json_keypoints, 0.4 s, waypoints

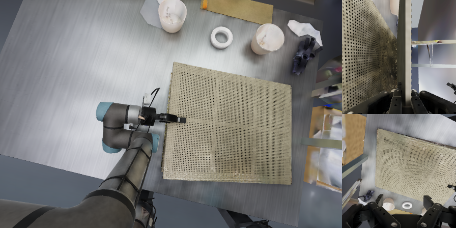R 372 -228 423, 47 13 -87, -29 96 -2, 88. L 483 171 125, 9 -98 -15, 1 -15 99, 9. Camera 435 231 686, 12 -2 -99, 20 -98 4
{"right": {"points": [315.5, -243.0, 527.2, 387.8, -279.3, 423.6, 356.8, -176.3, 421.7]}, "left": {"points": [472.0, 288.8, 142.8, 483.5, 168.5, 139.6, 483.1, 172.7, 110.9]}}

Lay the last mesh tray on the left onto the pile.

{"left": {"points": [471.4, 293.7, 122.2, 483.0, 172.3, 118.0, 482.1, 181.5, 75.4]}}
